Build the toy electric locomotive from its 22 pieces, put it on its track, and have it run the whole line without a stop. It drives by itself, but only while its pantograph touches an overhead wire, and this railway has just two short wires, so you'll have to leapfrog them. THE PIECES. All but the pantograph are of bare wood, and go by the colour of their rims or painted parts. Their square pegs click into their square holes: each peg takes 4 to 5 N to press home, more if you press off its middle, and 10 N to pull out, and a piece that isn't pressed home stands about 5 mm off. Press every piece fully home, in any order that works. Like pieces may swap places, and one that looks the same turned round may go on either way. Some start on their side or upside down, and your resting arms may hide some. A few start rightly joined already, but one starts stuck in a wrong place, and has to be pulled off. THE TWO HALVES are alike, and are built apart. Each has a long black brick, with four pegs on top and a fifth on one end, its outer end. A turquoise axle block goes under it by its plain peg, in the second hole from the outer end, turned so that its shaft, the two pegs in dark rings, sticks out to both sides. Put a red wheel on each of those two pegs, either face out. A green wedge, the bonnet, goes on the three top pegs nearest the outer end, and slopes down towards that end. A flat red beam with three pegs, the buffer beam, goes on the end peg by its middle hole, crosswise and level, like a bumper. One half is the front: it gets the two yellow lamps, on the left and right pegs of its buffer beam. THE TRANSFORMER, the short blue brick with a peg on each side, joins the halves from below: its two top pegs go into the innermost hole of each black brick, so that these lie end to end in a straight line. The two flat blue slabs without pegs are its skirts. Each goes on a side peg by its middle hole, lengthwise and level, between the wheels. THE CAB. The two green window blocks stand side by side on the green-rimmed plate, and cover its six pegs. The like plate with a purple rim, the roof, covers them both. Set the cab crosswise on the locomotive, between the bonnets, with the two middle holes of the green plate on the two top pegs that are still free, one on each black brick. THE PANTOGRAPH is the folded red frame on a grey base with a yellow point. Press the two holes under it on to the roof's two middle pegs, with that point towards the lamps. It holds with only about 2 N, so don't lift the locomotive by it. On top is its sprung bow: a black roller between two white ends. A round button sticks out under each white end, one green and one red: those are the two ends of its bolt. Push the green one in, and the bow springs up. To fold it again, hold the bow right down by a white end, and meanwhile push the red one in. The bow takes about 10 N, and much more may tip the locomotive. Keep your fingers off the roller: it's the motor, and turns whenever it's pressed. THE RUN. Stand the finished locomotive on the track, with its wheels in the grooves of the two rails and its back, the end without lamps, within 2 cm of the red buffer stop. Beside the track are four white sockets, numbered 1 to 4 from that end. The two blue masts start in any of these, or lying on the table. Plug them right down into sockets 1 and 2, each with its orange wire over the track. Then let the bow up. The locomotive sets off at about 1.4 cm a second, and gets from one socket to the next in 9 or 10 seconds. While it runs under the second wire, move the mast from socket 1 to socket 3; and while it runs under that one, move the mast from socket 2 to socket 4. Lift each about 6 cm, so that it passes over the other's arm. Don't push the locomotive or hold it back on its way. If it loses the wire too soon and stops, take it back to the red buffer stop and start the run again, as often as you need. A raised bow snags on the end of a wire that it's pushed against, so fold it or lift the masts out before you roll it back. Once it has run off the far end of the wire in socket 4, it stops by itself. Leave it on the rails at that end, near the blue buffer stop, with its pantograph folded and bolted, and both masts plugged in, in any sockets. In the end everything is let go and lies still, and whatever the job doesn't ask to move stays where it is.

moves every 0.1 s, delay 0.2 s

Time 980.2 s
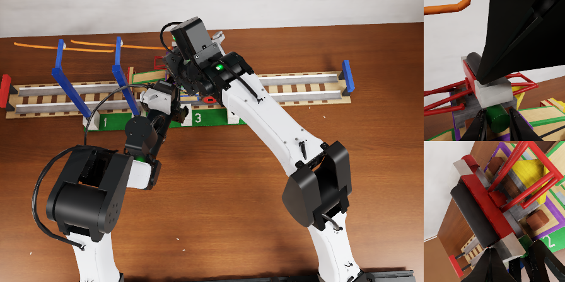C569 R478676368456571555549570448000 L479684366535493593594501465019

R501516499497500498500
R501517499496500497500
R501519499496500497500
R501520499496500497500
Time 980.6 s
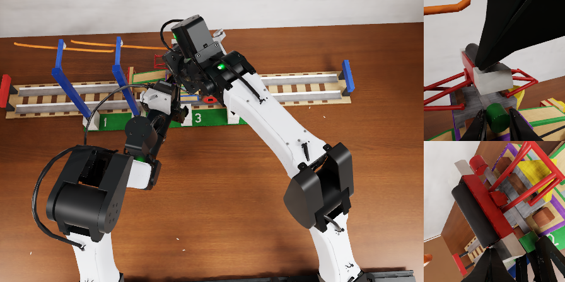C569 R478674368456570556549571449000 L479684366535493593594501465019

R501521499496500497500
R501521499496500497500
R501522499496500497500
R501523499496500497500
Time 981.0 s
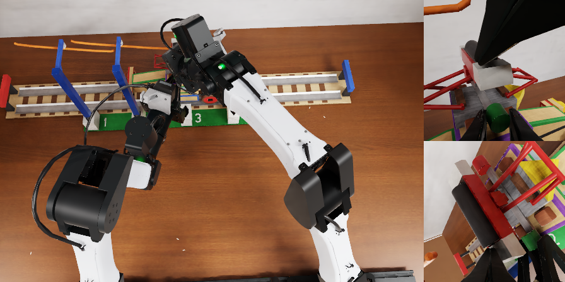C569 R478673368455570556548572450000 L479684366535493593594501465019

R501524499495500496500
R501525498495500496500
R501525499495500496500
R501525499495500496500
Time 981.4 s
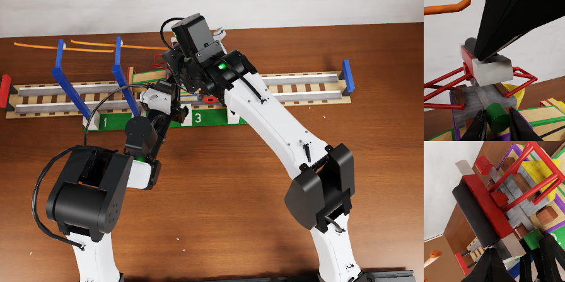C569 R477673369455569556548572450000 L479684366535493593594501465019

R502540497491500494500
R504555494487500491500
R504559494487500490500
R505564493484500488500
R505567492481500486500
R506566492485500488500
R505564492489500492500
